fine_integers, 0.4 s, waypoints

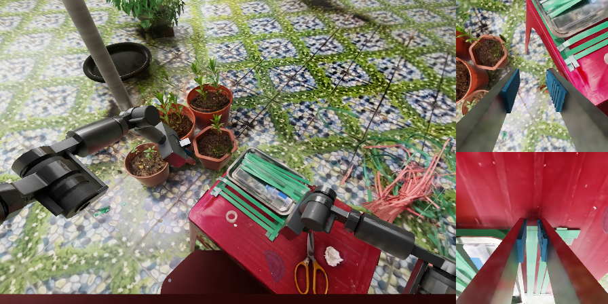R 310 -216 24, 7 8 -99, -78 62 0, 14. L 543 145 120, 19 -42 -89, -91 -41 0, 35. Base. Camera 60 -1 815, 59 0 -81, 0 -100 0
31004,-21631,2409,-13246,27433,666,1368,54263,14535,11972,23724,-15245,5805,3524,0,0,0

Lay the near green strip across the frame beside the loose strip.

31038,-21652,1863,-13198,27459,668,890,54265,14537,11972,23730,-15241,5806,3541,-12,6,-1
